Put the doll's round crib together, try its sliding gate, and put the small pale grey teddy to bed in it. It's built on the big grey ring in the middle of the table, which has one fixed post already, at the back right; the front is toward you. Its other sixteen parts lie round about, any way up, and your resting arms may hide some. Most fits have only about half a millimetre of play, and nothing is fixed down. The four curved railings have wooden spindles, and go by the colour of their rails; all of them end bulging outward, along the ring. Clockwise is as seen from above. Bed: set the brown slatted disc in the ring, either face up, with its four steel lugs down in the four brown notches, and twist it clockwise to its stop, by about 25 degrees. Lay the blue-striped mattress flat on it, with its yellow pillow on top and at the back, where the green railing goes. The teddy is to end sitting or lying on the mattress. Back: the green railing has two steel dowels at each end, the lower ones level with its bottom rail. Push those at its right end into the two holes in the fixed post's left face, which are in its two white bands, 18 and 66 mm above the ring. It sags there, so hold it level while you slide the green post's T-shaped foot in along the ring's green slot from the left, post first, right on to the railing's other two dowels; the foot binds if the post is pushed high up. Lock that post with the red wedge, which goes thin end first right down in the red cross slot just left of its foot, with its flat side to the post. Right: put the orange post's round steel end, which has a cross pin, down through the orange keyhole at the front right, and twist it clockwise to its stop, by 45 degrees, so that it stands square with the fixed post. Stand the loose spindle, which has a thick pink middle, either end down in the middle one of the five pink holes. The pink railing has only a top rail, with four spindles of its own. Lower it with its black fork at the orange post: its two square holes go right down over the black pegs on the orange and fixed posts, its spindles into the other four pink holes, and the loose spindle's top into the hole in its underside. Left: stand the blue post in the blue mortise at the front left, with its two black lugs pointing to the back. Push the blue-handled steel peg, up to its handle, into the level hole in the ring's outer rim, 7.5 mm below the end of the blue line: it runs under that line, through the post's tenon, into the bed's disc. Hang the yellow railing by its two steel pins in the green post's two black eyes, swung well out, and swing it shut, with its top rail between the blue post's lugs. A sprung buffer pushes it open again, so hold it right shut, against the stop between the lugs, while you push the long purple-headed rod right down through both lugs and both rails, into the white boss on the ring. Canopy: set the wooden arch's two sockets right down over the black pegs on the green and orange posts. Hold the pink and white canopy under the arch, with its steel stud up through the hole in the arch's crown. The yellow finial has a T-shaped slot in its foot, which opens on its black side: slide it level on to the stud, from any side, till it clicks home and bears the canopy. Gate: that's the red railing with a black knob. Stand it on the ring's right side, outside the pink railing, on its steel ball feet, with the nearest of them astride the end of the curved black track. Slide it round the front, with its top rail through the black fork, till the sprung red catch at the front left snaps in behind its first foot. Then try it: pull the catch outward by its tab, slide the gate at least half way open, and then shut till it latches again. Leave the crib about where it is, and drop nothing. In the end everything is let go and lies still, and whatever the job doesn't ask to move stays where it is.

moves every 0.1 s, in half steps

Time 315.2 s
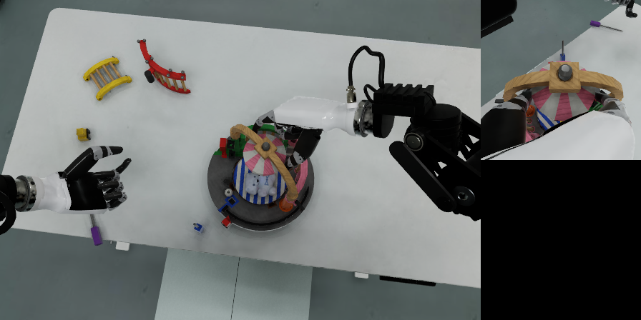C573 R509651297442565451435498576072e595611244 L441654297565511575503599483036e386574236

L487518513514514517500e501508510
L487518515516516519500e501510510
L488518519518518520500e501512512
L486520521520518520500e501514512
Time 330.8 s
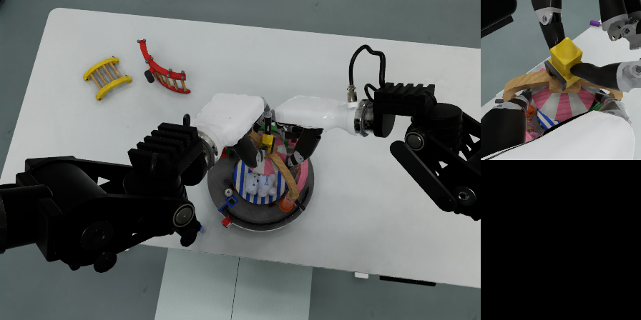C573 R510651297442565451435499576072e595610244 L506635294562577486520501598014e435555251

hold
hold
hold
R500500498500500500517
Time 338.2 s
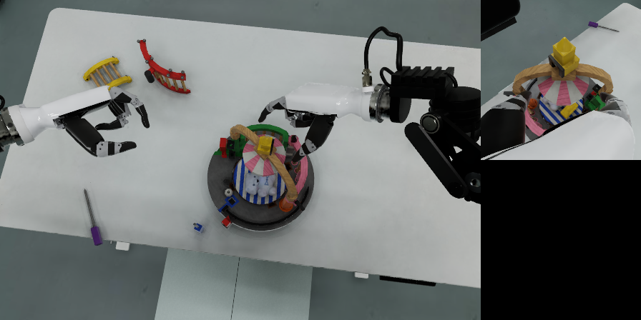C573 R514646300441565451435498576080e595606245 L454629295588517455545502589030e377607232

L460520498497494508500e492500479
L476510500498496504500e495500486
L488510499e497500494
L496504500
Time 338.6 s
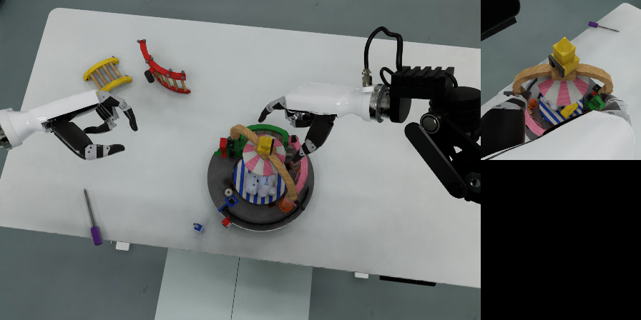C573 R514646300441565451435498576080e595606245 L449631295588519457543505590030e376607230

hold
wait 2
R506490501491508513500
R512480503484514526500
R521480508483518530495
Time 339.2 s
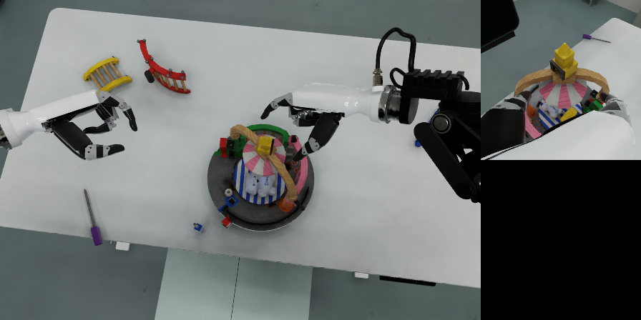C573 R515642301432554451440496580080e597608243 L449631295588519457543505590030e376607229

R519480508481518530495
R519480506481518530494
R518482504481518530495
R518482504483518530495
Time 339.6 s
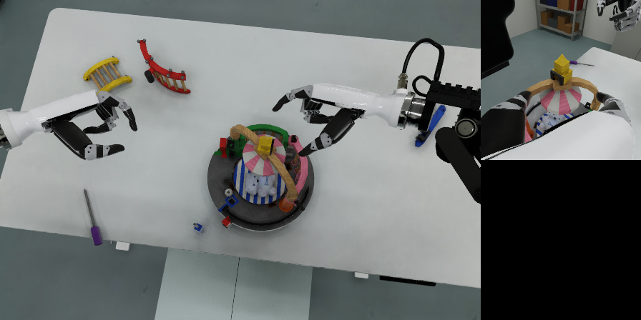C573 R518637302416530454451495587075e601613239 L449631295588519457543505590030e376607229

R518482504483516530500e516510478
R518482504481516530494e516508478
R518484504481518528495
R516484502481518528494
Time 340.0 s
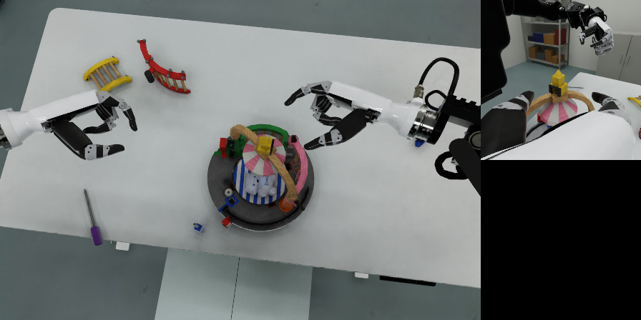C573 R521632303408507461461496592068e603615235 L449631295588519457543505590030e376607229

R516482502481516530500
R516482502481516530495
R517484504481516528500
R516482502481516528494
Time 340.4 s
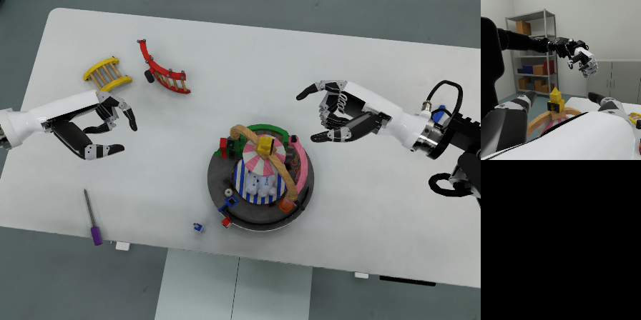C573 R525627305405482473472502596062e606618230 L449631295588519457543505590030e376607229

R516482502481516530500
R514482501481516530494
R514482501481516530500
R514482501481516530495
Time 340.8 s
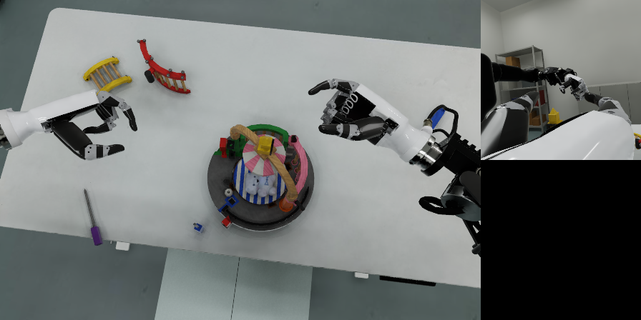C573 R529622306411456490484511598053e608621224 L449631295588519457543505590030e376607229

R514482503481516528500
R514480501481516530494
R514478501483516530495
R514480501483516530494
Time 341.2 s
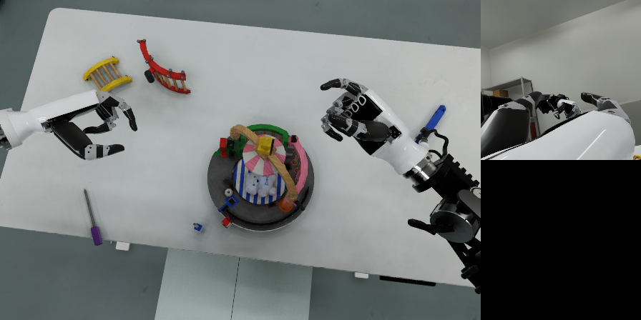C573 R532618307423437508492521597045e610623220 L449631295588519457543505590030e376607229

R514478501481516530500
R512478499481516530495
R512476499483516530500
R512478501483516530494
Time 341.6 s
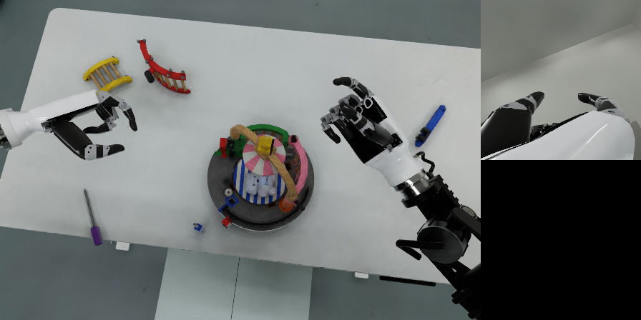C573 R535614307438425523498532595040e611624217 L449631295588519457543505590030e376607229

R512478501483514532500
R510476499483514532494
R508474501483514532500
R502484498490508519500
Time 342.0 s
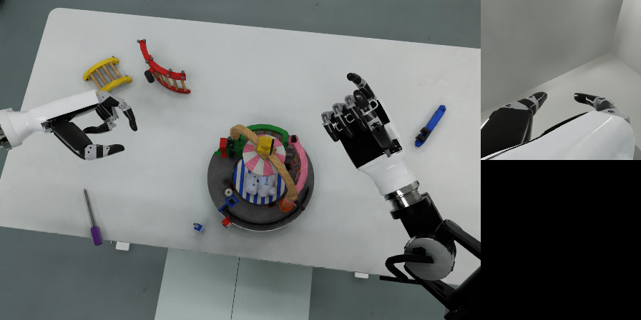C573 R539609308460418540500544590031e610627216 L449631295588519457543505590030e376607229

R498494496497502506500e496516496
Re497512494
hold
hold
